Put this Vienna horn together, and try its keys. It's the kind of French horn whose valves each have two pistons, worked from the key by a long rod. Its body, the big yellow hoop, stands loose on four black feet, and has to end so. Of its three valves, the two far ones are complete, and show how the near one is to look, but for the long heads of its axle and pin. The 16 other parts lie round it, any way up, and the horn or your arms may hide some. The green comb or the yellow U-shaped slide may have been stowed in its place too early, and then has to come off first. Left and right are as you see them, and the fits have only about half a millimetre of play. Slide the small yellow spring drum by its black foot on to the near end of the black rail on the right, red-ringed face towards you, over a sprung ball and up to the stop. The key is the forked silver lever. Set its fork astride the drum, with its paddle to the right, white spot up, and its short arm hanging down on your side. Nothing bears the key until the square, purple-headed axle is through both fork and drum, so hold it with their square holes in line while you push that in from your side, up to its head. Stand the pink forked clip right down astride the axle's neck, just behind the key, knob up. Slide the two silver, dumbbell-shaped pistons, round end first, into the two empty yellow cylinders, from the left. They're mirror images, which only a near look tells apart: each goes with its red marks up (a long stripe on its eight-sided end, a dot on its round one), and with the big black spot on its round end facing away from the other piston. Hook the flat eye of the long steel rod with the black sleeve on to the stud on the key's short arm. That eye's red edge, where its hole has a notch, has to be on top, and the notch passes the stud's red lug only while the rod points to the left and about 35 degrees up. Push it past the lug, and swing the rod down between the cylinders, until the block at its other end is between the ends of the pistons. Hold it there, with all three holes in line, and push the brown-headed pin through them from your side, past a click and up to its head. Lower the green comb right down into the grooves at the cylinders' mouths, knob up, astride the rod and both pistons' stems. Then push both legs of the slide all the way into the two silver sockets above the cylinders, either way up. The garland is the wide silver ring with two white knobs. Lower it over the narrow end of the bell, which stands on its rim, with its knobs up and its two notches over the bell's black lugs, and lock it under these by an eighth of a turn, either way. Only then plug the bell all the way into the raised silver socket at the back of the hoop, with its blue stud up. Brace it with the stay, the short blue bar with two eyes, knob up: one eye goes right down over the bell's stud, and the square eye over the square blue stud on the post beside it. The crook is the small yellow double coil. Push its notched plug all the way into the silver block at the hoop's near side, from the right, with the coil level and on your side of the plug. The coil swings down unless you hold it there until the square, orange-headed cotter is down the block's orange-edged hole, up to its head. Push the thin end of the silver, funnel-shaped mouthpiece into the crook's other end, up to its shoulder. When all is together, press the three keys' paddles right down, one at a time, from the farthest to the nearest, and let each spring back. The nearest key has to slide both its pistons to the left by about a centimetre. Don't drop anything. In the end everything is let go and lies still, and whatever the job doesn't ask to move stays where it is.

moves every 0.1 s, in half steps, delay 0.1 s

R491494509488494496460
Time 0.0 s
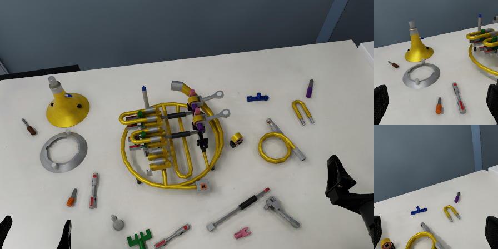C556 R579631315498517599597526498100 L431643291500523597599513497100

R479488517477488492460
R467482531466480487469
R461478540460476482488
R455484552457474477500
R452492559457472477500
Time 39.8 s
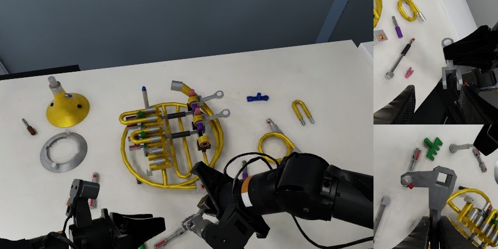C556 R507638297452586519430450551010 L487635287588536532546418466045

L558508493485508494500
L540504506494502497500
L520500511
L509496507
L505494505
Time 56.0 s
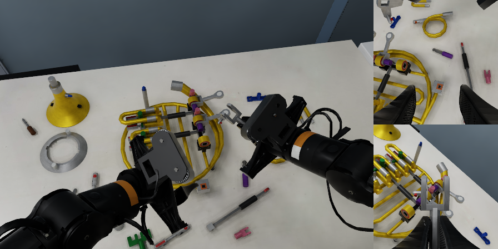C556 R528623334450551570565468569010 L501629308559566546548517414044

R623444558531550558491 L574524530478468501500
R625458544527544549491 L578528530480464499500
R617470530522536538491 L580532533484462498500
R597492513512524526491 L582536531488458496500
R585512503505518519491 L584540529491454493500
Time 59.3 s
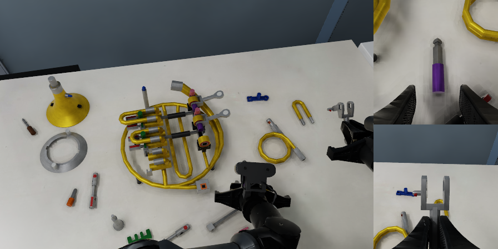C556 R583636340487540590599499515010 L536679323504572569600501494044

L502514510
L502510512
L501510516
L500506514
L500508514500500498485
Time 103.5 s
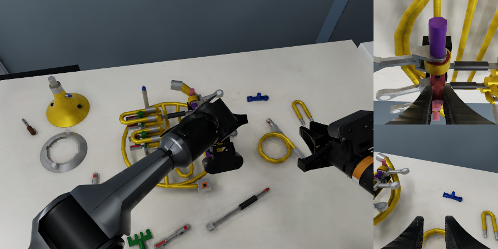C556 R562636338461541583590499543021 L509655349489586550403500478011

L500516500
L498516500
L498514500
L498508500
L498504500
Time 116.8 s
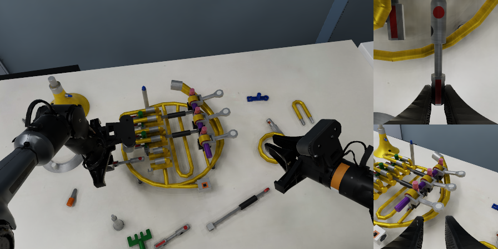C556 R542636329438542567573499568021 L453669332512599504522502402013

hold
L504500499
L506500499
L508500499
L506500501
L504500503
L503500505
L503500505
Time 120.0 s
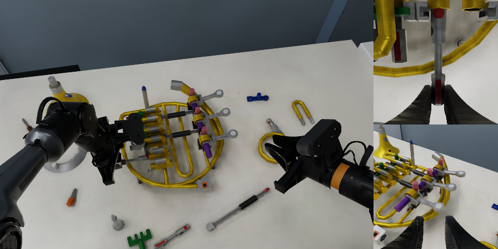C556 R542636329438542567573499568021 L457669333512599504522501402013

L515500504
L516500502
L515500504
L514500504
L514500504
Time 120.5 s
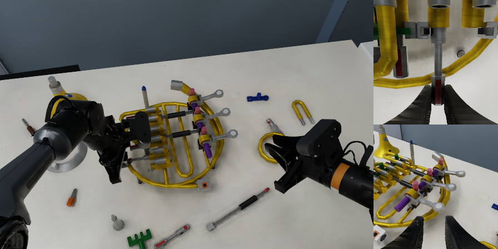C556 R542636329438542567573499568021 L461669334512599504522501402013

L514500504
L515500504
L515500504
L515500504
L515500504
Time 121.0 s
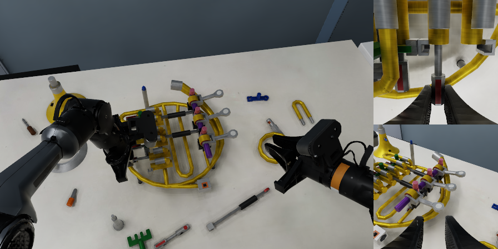C556 R542636329438542567573499568021 L464669334512599504522501402013

L515500504
L514500504
L512500502
L506500501
hold
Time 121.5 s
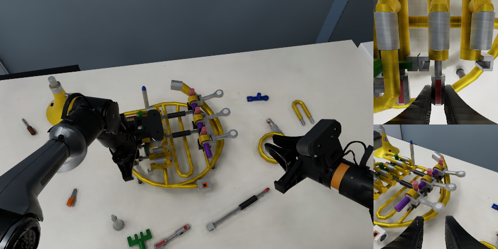C556 R542636329438542567573499568021 L467669335512599504522501402013

hold
hold
L500500502502498500514
L500500502502498500512
L500500502500500500509
hold
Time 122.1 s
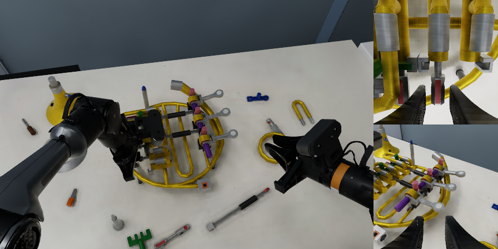C556 R542636329438542567573499568021 L467669335512599504522501403024

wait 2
L496492499
L496484499
L492468499
L488454496
L490460496
L492474497
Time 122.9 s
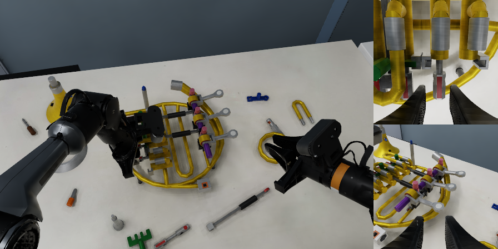C556 R542636329438542567573499568021 L467665335512599504522501402024

L494486497
L494492497
L494492497
L494492497
L496492497
L498496498
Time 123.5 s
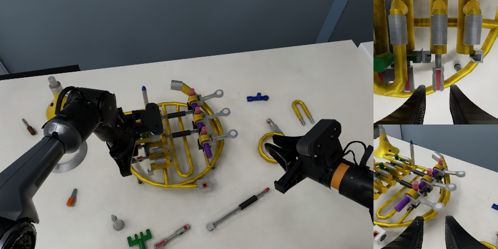C556 R542636329438542567573499568021 L467663335512599504522501402024

hold
hold
hold
L518500476500494500519
L536502453498488500519
L543504448498484500510
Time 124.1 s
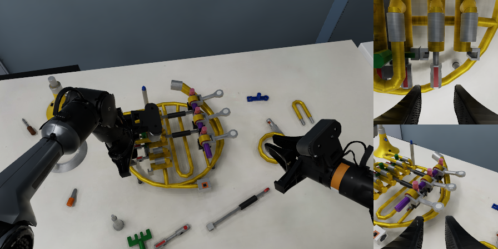C556 R542636329438542567573499568021 L467663333511599504523501403037

L548506441498484500500
L547504434500482500500
L548504429500480500500
L536504451500486500500
L530506448500486498500
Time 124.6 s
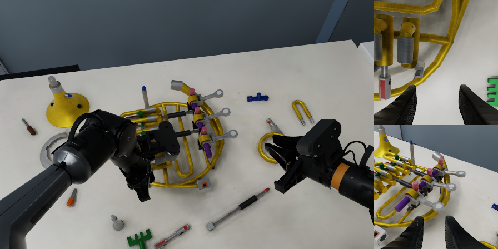C556 R542636329438542567573499568021 L476662320510599503533500406042

L530506438500484498500
L534506422500480498500
L527506445500486498500
L521508445502484498500
L520512436502484498500
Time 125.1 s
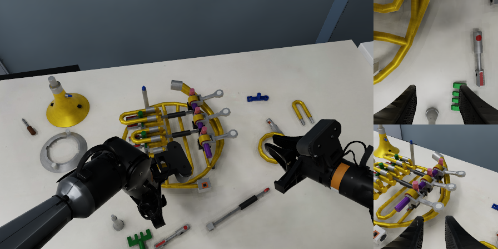C556 R542636329438542567573499568021 L481662307510599504542500409042

L521514420502480498500
L517512442503486496500
L513522454503486496500
L510532461503488496500
L510538461503488496500
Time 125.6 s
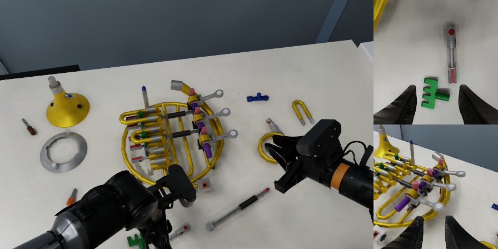C556 R542636329438542567573499568021 L483665295509599506550501414042

L510534465503490496500
L507522479503494496500
L507520491
L507522497
L508524499
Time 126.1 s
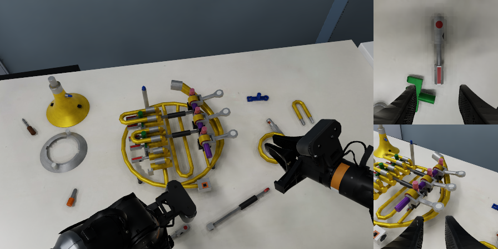C556 R542636329438542567573499568021 L484670290510599508554501416042

L506526499
L506528499
L505530497
L505530497
L505524497
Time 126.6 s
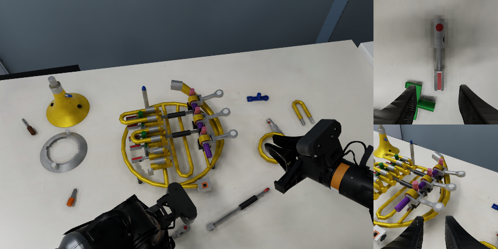C556 R542636329438542567573499568021 L484673290511599509554501416042

L502518498
L503512496
L503512496
L503512496
L503512496
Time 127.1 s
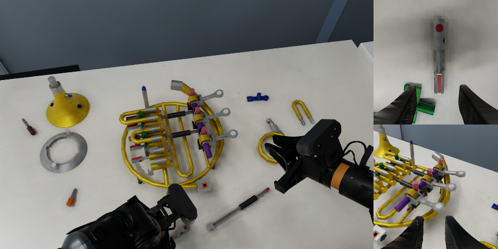C556 R542636329438542567573499568021 L485674290511599509554501416042

L501510496
L500506498
hold
hold
hold
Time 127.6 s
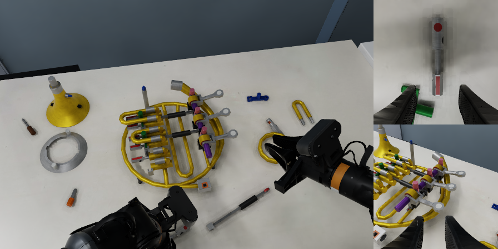C556 R542636329438542567573499568021 L485676290511599508555501416042

hold
L500512500
L502524500
L502522500
L502520500
L502518502500498500500
L502520502
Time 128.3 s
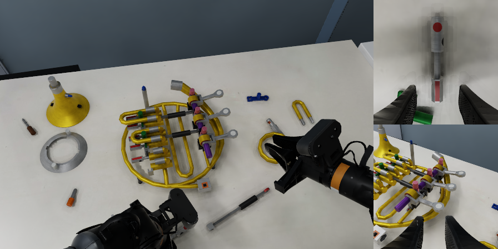C556 R542636329438542567573499568021 L485680290510599508555501416042

L502518502
L502516500500500500486
L502516500500500500486
L502514500500500500492
L502510502
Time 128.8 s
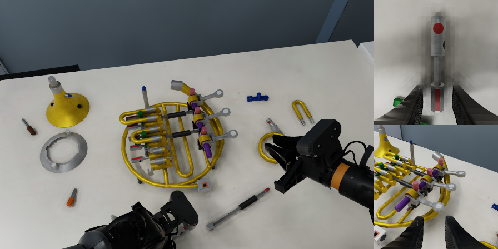C556 R542636329438542567573499568021 L485683290510599508555501417029

L502504502
hold
hold
L500498500500500500482
L500498500500500500482
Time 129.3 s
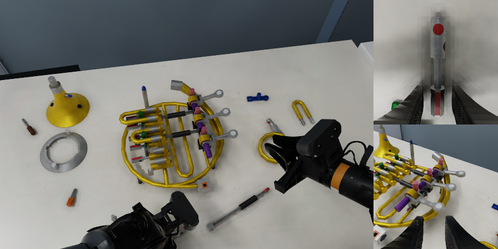C556 R542636329438542567573499568021 L485684290510599508555501417024

L500500500500500500491
hold
hold
hold
L500500500500500500487
L500500500500500500487
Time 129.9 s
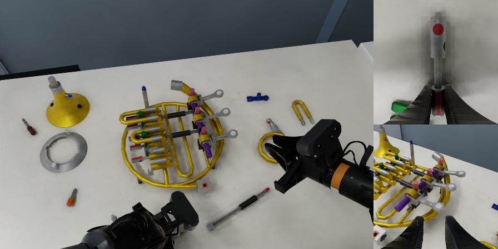C556 R542636329438542567573499568021 L485684290510599508555501417013

L500500500500500500488
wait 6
L500478500
L500456500
L491418517502502500490
L485388534502506500490
L463380557502514500490
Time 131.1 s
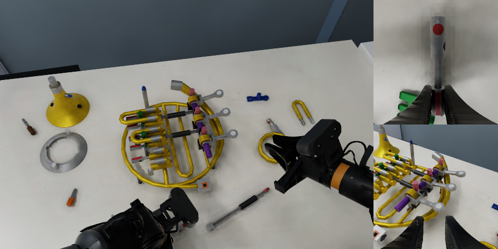C556 R542636329438542567573499568021 L484677291509599508554502416013

L442384572500520500490
L422410583498528500490
L413432588498534500490
L405470590498536498490
L403500592498538498490
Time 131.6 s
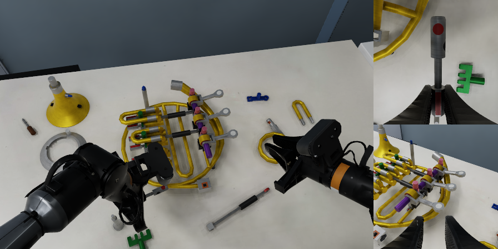C556 R542636329438542567573499568021 L470659308509599508541503409013

L410534583498532498490
L423550575498528498490
L458550560501518496490
L488542549503512496490
L517522535503506494490
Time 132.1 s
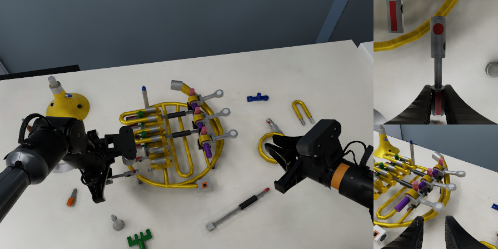C556 R542636329438542567573499568021 L453667322510599502524500403013

L530504525503502494490
L526494516
L521492509
L513492508
L509494507
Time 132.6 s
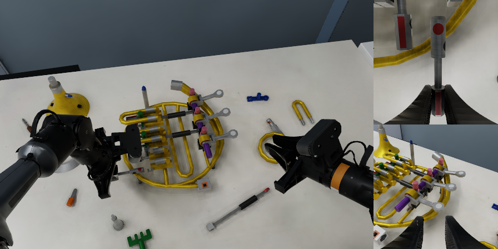C556 R542636329438542567573499568021 L456670325511599502521500402013

L509494507
L509494506
L507494505
L506496503
L502498502
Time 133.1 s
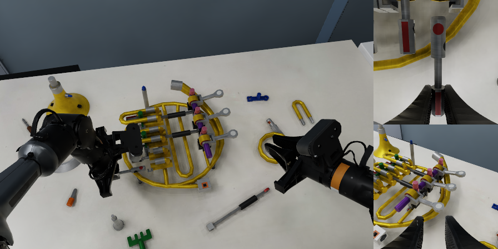C556 R542636329438542567573499568021 L457669326512599503522500402013

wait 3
L504498501502500500490
L508498503
L508498501
L506500499
L504500499
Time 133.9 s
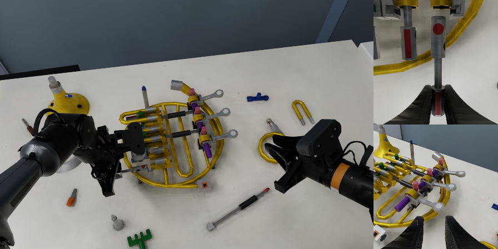C556 R542636329438542567573499568021 L458669326513599504522501403013

L505500497
L505500497
hold
L502500500
hold
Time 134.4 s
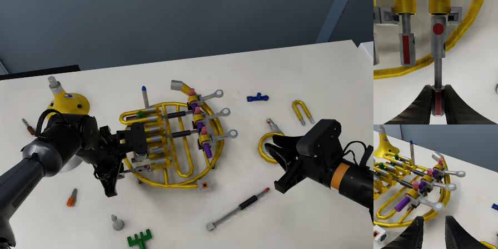C556 R542636329438542567573499568021 L459669326513599504522501403013

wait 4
L500502500502502502490
hold
L502502500
L504502499
L506502499
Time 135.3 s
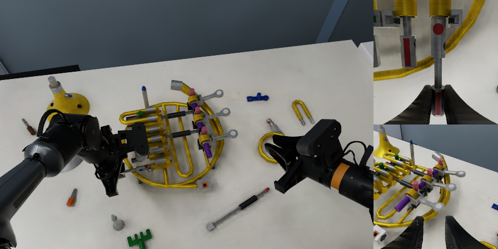C556 R542636329438542567573499568021 L460669327512599505522502402013

L506502499
L506500499
hold
hold
hold
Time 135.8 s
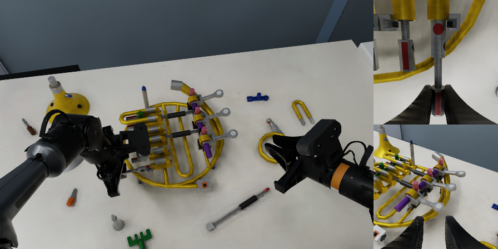C556 R542636329438542567573499568021 L461669326512599504522502402013

L500500500
L500500500502498502490
L504500501
L506500501
L508500503
L510500504
L514500504
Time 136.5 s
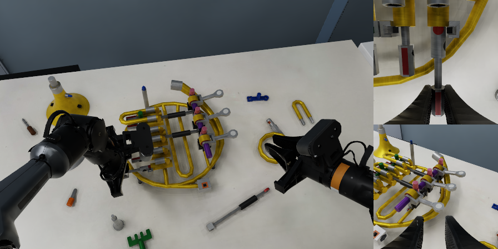C556 R542636329438542567573499568021 L462669327511599505523503403013

L514500504
L514500504
L514500504
L514500504
L514500504
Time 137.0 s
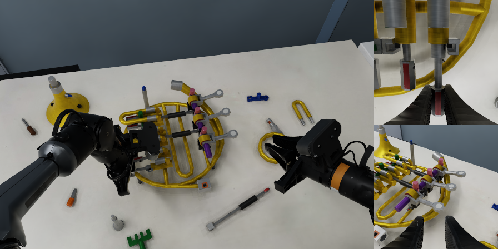C556 R542636329438542567573499568021 L465669327511599506522503403013

L514500504
L514500504
L512498504
L512500504
L512500504
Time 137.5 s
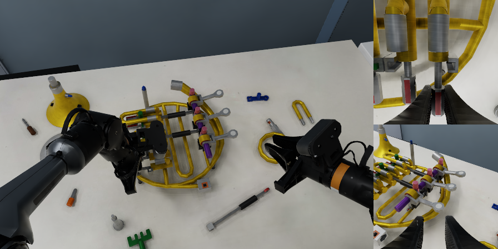C556 R542636329438542567573499568021 L469669328511599506522503403013

L512500504
L510498504
L508498503
L504500501
hold
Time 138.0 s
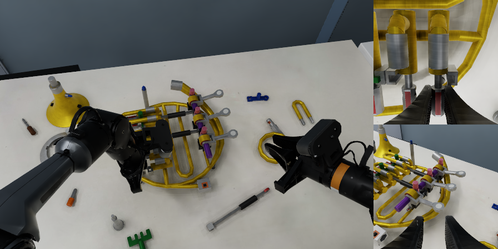C556 R542636329438542567573499568021 L472669329511599506522503403013

hold
L500500500
hold
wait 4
L498500500500500500514
L498500500500500500512
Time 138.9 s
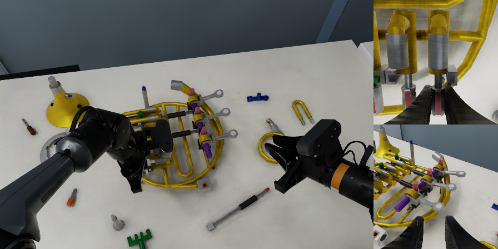C556 R542636329438542567573499568021 L472669329511599505523503403013

L498500500500500500509
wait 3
L498492500
L496484499
L494468499
L490454496
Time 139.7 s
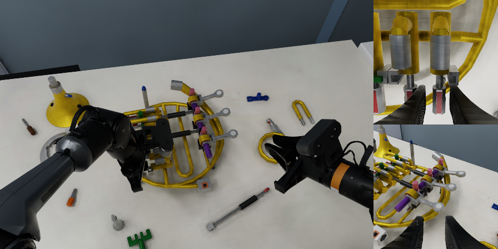C556 R542636329438542567573499568021 L472668329511599506523503403024

L491460494
L493474495
L493488495
L495492495
L494492497
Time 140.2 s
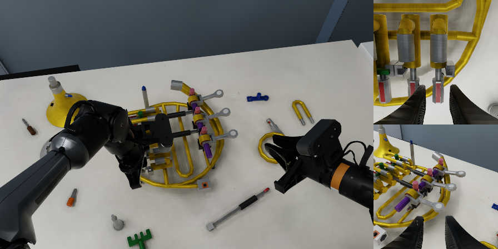C556 R542636329438542567573499568021 L472664329511599505523503403024

L494492497
L496492497
L496494499
hold
hold
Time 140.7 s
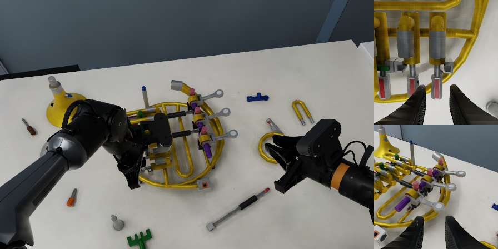C556 R542636329438542567573499568021 L471663328511599505523503403024

hold
hold
L488494514500486500518
L473488528502472500518
L455488544502452498510
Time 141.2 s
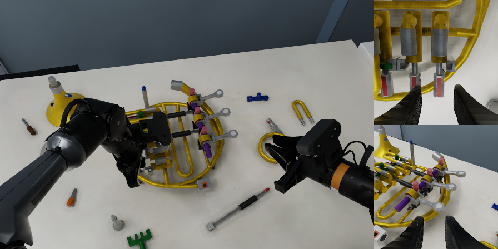C556 R542636329438542567573499568021 L470662330511599506525503403036

L439494553500440500500
L424502561498426498500
L413504563500418498500
L403506564500412498500
L399506561502410498500
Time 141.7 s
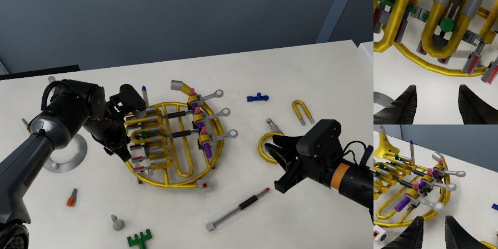C556 R542636329438542567573499568021 L456659342507599513565505424042

L394508556503410496500
L391508552505410497500
L388510545507410497500
L384512543509410497500
L381514536509412495500
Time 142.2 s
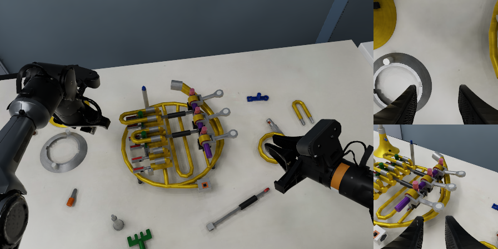C556 R542636329438542567573499568021 L434658353498598519597506477042

L380516532511412496500
L379518525513412496500
L377522521512412498500
L388526515512422498500
L399530510510430498500
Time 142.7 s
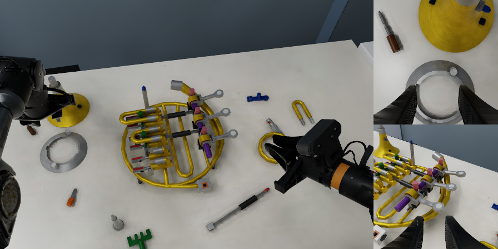C556 R542636329438542567573499568021 L409660359486596523593504537042

L416542509510444498500
L428552509508452499500
L451568513506470501500
L471580518504486501500
L487560516
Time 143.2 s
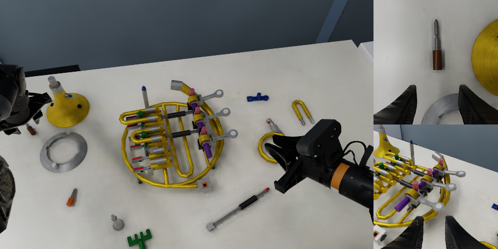C556 R542636329438542567573499568021 L394669360479595522574501567042

L497540508
L499520504
L500512502
L500512502
L502512502
L502512500
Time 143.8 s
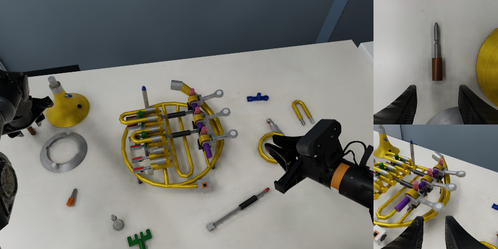C556 R542636329438542567573499568021 L393674362478595523574501567042

L500510498
L500506498
hold
hold
hold
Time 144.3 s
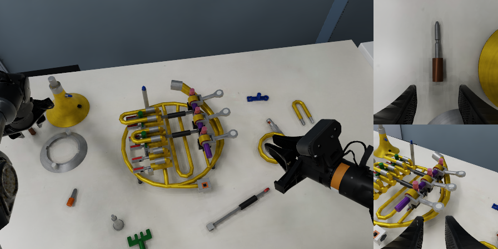C556 R542636329438542567573499568021 L393675362478595523574501568042

L498514502
L495524503
L497524504
L497524504
L497520506
L495518505
